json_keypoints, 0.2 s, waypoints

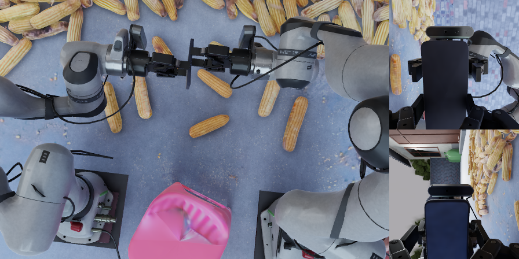R 429 34 318, 0 100 0, -1 0 -100, 84. L 391 40 317, -1 -100 0, 0 0 100, 61. Camera 71 -16 1304, 15 2 -99, 11 -99 0
{"right": {"points": [428.7, -85.9, 318.4, 429.7, 34.2, 370.2, 428.9, 34.0, 266.3]}, "left": {"points": [392.5, 160.4, 317.4, 391.3, 40.4, 357.7, 391.2, 40.3, 277.1]}}

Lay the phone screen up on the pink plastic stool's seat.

{"right": {"points": [427.1, -86.8, 319.4, 427.7, 33.3, 371.2, 426.9, 33.2, 267.2]}, "left": {"points": [392.3, 160.7, 317.3, 391.2, 40.7, 337.9, 391.2, 40.7, 296.8]}}
